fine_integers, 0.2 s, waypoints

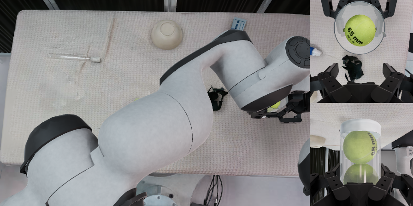R 454 -279 154, -11 93 -34, -99 -11 0, 71. L 445 -212 213, -1 0 -100, -99 -11 1, 85. Camera 177 28 1090, 23 4 -97, 15 -99 0
45443,-27936,15371,-15609,13914,10931,7103,44452,-21221,21259,23378,-20915,-111,8459

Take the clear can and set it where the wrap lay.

45427,-27943,15369,-15595,13900,10953,3115,44833,-23051,21109,23395,-20898,-85,8472
